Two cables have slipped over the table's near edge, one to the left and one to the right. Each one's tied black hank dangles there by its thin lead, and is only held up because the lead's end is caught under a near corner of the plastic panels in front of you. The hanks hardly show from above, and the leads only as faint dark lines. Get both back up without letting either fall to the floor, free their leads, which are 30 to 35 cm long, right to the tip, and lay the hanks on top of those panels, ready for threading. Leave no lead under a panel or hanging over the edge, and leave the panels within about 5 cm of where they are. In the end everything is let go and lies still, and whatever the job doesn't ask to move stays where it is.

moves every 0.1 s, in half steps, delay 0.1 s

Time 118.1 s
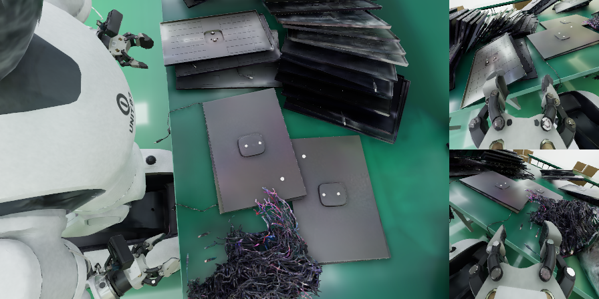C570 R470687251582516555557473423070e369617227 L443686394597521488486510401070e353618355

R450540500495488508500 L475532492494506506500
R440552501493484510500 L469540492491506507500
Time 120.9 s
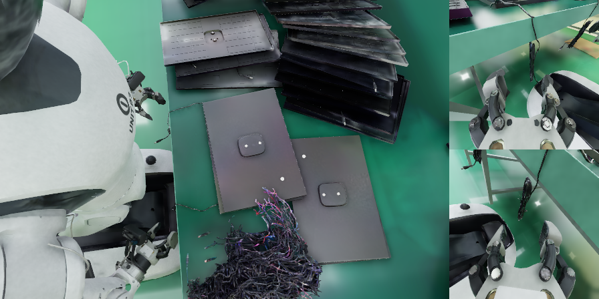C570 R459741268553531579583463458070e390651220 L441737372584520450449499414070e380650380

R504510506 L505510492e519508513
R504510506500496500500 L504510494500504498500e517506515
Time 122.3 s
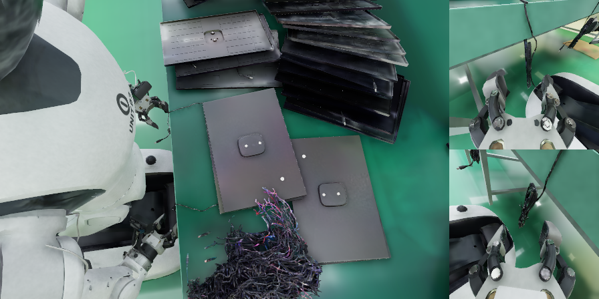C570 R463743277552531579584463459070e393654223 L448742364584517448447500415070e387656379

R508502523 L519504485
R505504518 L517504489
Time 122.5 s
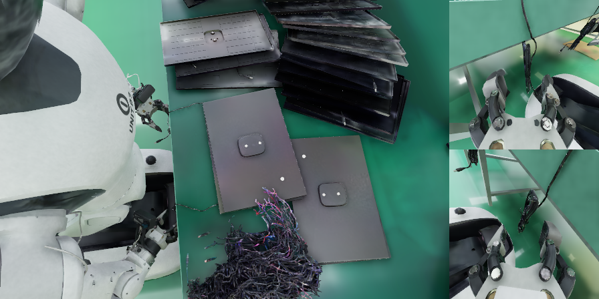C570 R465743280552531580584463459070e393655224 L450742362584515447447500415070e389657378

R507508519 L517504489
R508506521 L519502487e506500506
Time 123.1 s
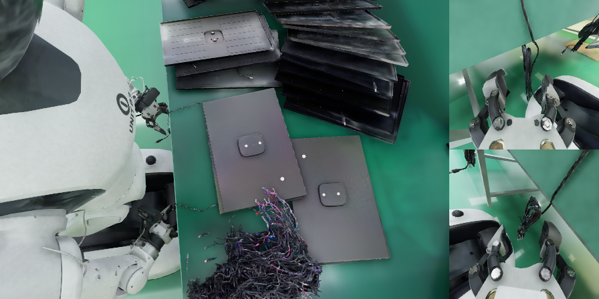C570 R467745283552531580584463459070e395657226 L454743360584516448447500415070e390657378

R503504512 L511502493
R503504510 L508502495
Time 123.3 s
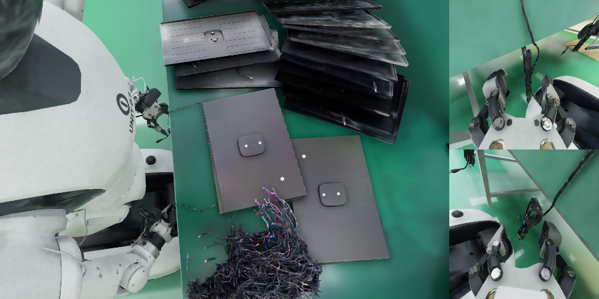C570 R468745284552531580584463459070e396657227 L455743359584516448447500415070e390657378

R499502508498498500460 L504500496500500500460
R498502504498498500460 L500500498500500500460
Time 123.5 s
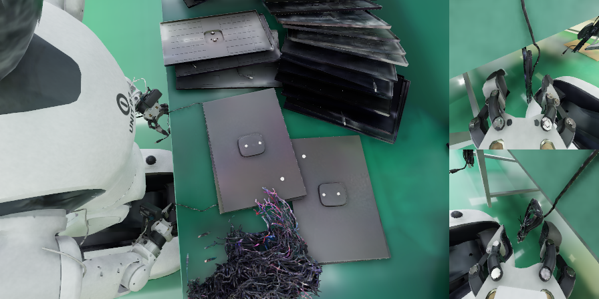C570 R468745285552531579584463460058e396658227 L456743359584515448447500415058e390658378

R498500504500500500460 L498500498500500500460
R496500504500500500461 L498502498500500500462
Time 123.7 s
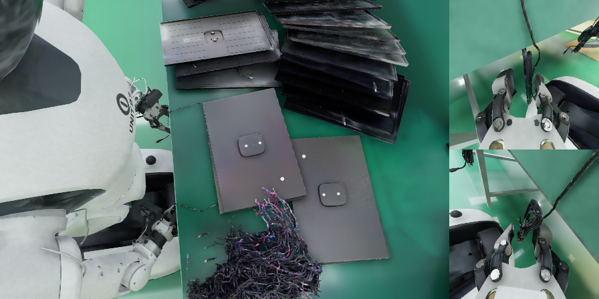C570 R468745285552531579584463460027e396658227 L456743359584515447447500415027e390658378

R496500502500500500473 L500500500500500500474
R496500500500498500489 L500500500500500500490
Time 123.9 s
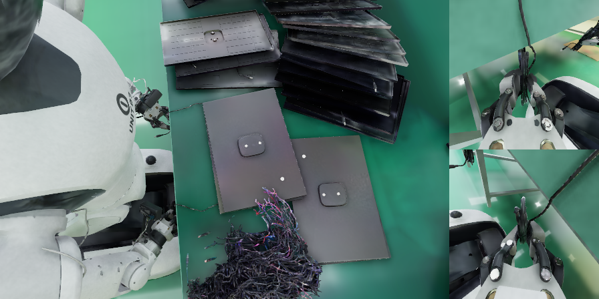C570 R468745285552531579584463460008e396658227 L455743358584515447447500415008e390658378

R498500500500498500493 L500500500500500500493
R500500500500500500493 L500500500500500500493
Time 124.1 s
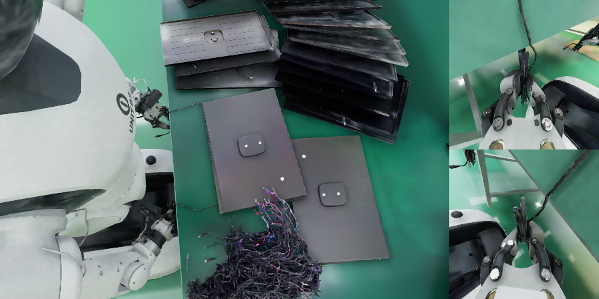C570 R468745285552531580584463460007e396658227 L456743358584515447447500415008e390658378

R500500500500500500493 L500500500500500500493
hold
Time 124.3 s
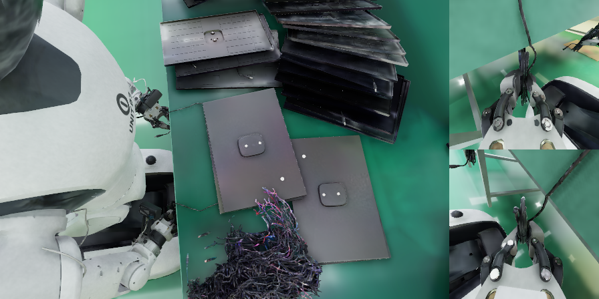C570 R468745285552531580584463460007e396658227 L456743358584515447447500415007e390658378

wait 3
R485482481502502502493 L483488509500496502493
R473464462506504504493 L467474516498494502493
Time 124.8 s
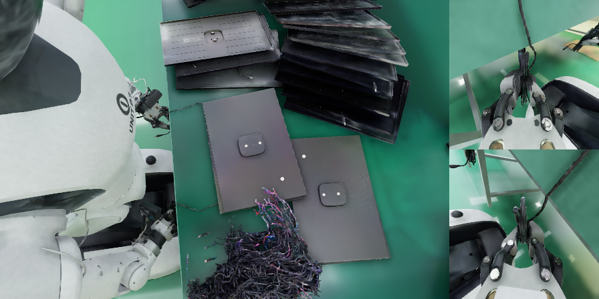C570 R467744285552531580584463460007e394656226 L455742359584515448448500415007e388656378

R464456449508506507493 L454468521498494502493
R478472468504504504493 L473478514
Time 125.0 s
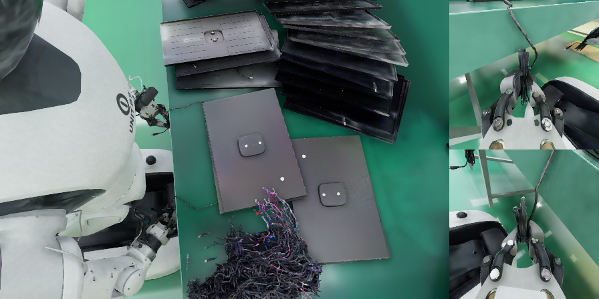C570 R463740280552530580584466458007e391653224 L450740360585516450449499414007e384654378

R477458458505508508493 L473466516496492502493
R473434440513516513493 L464448523494486506493
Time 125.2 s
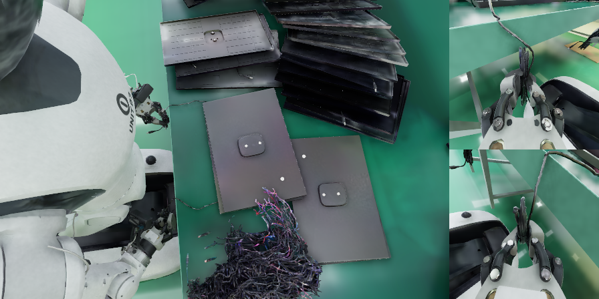C570 R462736277553530579584469455007e387649222 L449737362586515452452498412007e379650378

R475428428515524515493 L466438523487482509493
R489432437517528517493 L483434519481478507493
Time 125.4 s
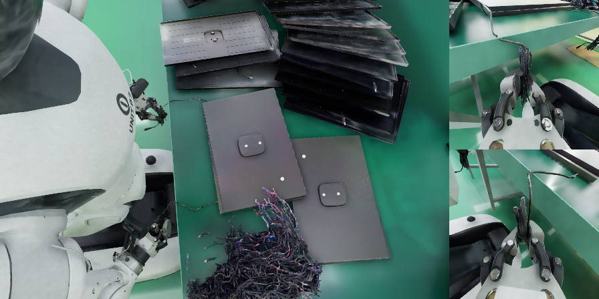C570 R459729269557529577582476448007e383643221 L445731364589517457458492410007e373645378

R504434444517530517493 L497434514481478507493
R510438449517530517493e466446503 L501438510479478506493e453446488
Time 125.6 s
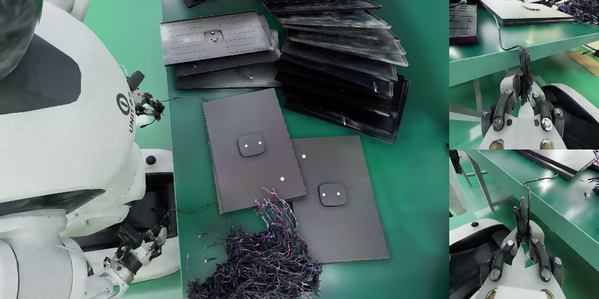C570 R459723263563528572577485438007e378637222 L445724366592516463466485407007e368640376

R514440451517530515493e469448508 L507436513479478506493e459448489
R514440453517530515493 L507438509479480506493
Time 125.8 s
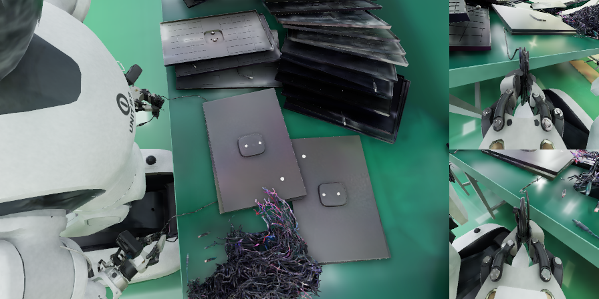C570 R460717258569527567571494430007e375632223 L446718367594516470474477406007e363635374

R522436452517532515493 L513432515480478504493
R528430450517532513493 L517430519482478505493
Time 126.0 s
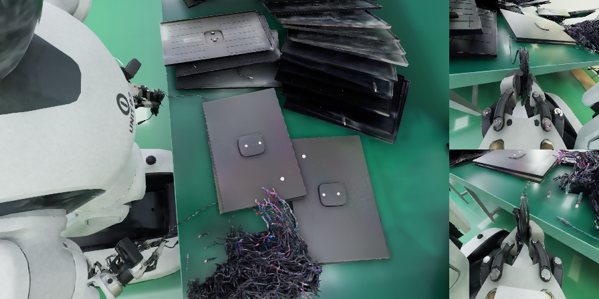C570 R462711254574528561563502422007e372628225 L447712369596516476482469407007e359630372

R544422453520530506493 L532424531486480501493
R557416456520528502493 L543418539490482497494
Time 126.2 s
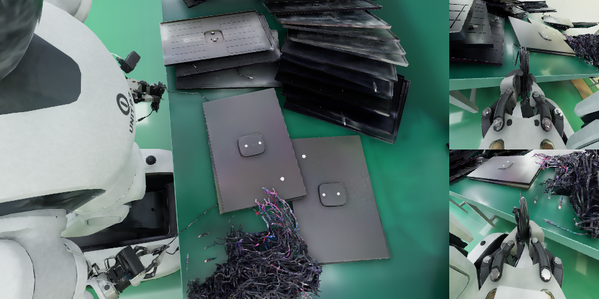C570 R466704249580526555554510416007e370624229 L450705372597516483490464407007e357625370

R571414463516524495493 L556418548496486494493
R577416470515522489493 L560420553500488494493
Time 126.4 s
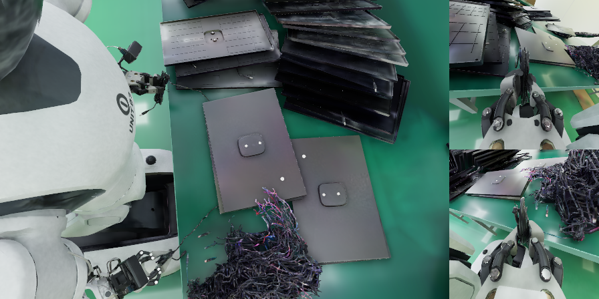C570 R473696245584523549547515413007e370623232 L455697377598515488495462408007e355622369

R580416474515520487493e502506504 L566422555503488492494
R584416476515518485493e505514492 L566424555505490490494
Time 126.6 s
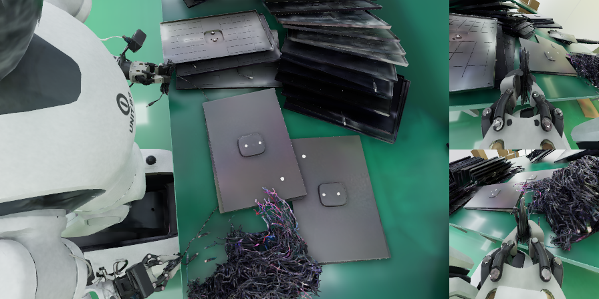C570 R480688242589517543540518410007e370623233 L462689382599513493498462407007e355621369

R584416482515512483493 L566422555505492488494
R582416482515510481493 L566420555505494488494
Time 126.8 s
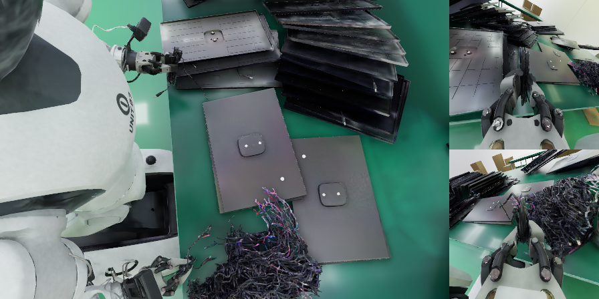C570 R488680240591510540537521410007e370625233 L468682388599510496500463407007e355621370

R581412486518504477493 L564416553505496488494
R579410490520500473493e529552458 L560412553505498486494e509514519
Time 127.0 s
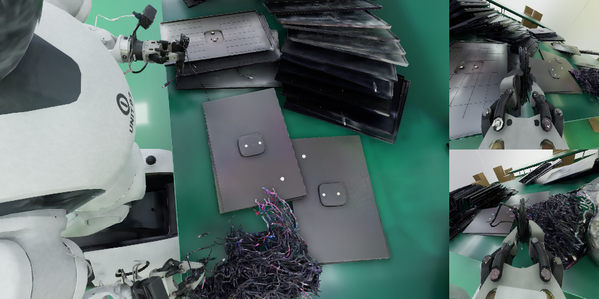C570 R496672239592501538537524410007e372629231 L474675393600507498500464407007e356622372

R579410494522496470493e540560447 L558408551505502484494e512516525
R576412500522492470493 L556408548505504484494
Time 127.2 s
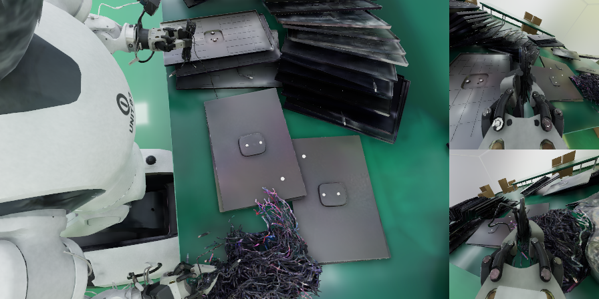C570 R504663238592489539540527412007e376635227 L480667399600502498499465406007e357623375

R575414510522488472493 L559408541505506486494
R575414518520484473493 L562412531507510488494
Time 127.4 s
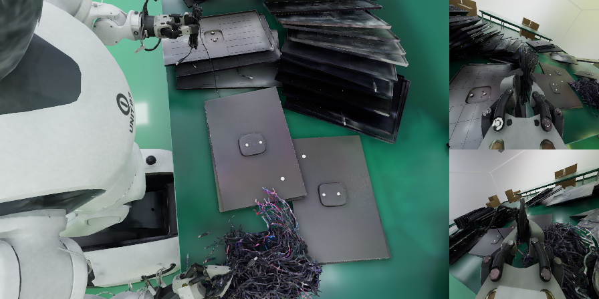C570 R511655238588477541546529416007e382642222 L486658403600498496496466406007e358624379

R557436540511480485493e560548444 L556436500506512494494
R540458557502480494493e550528448 L550462476508514501494
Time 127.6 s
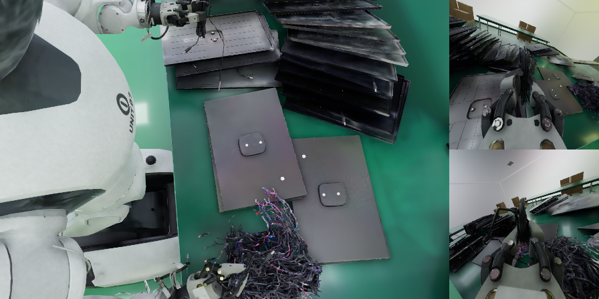C570 R518648242584470545553530421007e387647218 L491651404600496492491469405007e360625384

R531468565500478498493 L545474463506516504494
R523476566498478504493 L541482457506516506494
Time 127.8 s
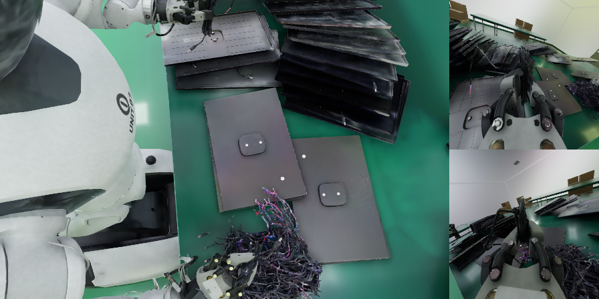C570 R521646248580471552559529425007e392649213 L496649401599498487487470405007e362625388

R517486569493478508493 L538492447505516508494e518510525
R513490571491478507493 L534498442505516508494e520514522
